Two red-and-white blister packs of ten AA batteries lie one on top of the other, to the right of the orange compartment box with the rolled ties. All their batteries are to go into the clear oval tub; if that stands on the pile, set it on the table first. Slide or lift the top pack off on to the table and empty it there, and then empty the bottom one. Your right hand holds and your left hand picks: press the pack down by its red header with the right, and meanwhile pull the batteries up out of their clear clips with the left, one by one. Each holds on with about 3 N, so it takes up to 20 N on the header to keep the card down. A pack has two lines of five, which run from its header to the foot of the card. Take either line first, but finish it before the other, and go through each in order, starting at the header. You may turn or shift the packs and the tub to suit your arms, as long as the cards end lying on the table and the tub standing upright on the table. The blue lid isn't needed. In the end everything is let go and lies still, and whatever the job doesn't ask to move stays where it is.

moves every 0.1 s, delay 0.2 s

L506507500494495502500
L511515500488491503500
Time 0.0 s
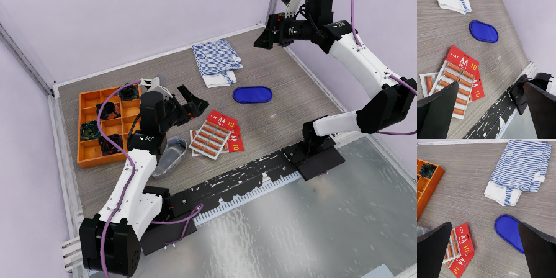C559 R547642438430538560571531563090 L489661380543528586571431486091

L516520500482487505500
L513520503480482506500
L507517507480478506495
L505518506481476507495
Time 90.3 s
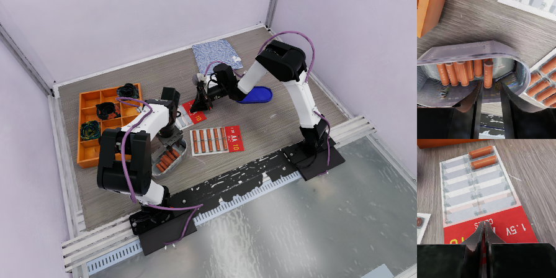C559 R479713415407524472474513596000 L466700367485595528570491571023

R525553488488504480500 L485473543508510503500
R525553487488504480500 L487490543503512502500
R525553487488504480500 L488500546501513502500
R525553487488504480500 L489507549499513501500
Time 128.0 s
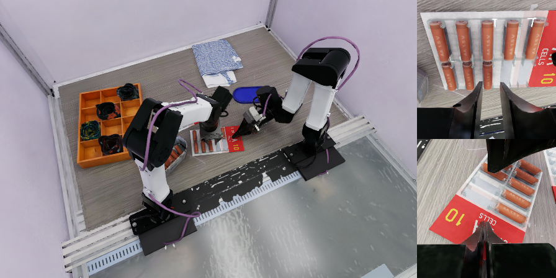C559 R524713380415526454448475582000 L503711375500596529599497512022

R532544487486508473500 L498507498497500501500
R532544486486508473500 L497513496495500503500
R532544486486508473500 L497518496494500504500
R532544487486508473500 L496518496495500504500
R531544488486508473500 L497513497497500502500
R531544487486508473500 L498508499498500501500
R532544486486508473500 L499505500499499501484
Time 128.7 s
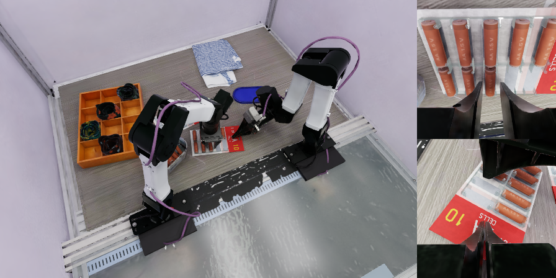C559 R524713380415526454448475582000 L502716373496597523599501512022

R532544486486508473500 L499505500499499501484
R532544487486509473500 L497505499499499501489
R532544488486509473500 L498505499499499501494
R531544488486509473500 L498505499499499501494
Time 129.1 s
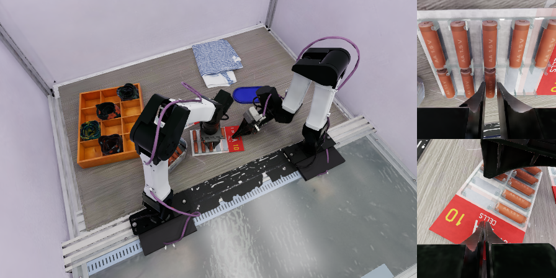C559 R524713380415526454448475582000 L502716374496597523599501512013

R531544488486509473500 L498505499499499501494
R531543488486508473500 L499497501501499500490
R531543488486509473500 L500489502503499498490
R531543488486509473500 L500477503506499496490
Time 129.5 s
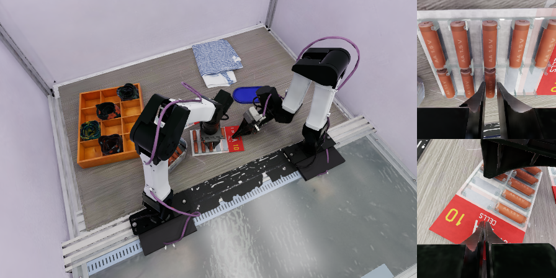C559 R524713380415526454448475582000 L502716374496597523599501512013

R532544487486508473500 L500465504509499494490
R531544488486508473500 L488452498513494492490
R531544488486509473500 L475444492515490491490
R532544486486508473500 L460447483514484492490
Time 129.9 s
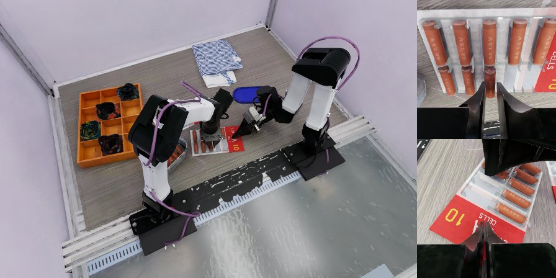C559 R524713380415526454448475582000 L503711375500596528599497512013

R532544487486508473500 L450454479512480494490
R531543488486509473500 L446470476507478497490
R531544487486508473500 L446483474504478499490
R532544486486508473500 L446496473500478501490
